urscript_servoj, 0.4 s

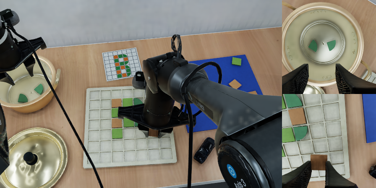R joints 15 90 -47 5 54 28, 225 -65 53, -5 5 -100, -22 -97 -4, 24. L joints 10 106 -84 1 68 -17, 375 234 118, 10 2 -100, 46 -89 3, 42. Camera -31 -5 655, 51 -6 -86, -11 -99 0
servoj([0.2658, 1.5726, -0.8178, 0.0851, 0.9470, 0.4946]) # right
rq_move(194) # right
servoj([0.1680, 1.8526, -1.4672, 0.0184, 1.1892, -0.2924]) # left
rq_move(148) # left

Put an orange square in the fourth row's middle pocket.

servoj([0.5013, 1.6255, -0.8738, 0.1380, 0.9681, 0.6086]) # right
rq_move(210) # right
rq_move(146) # left
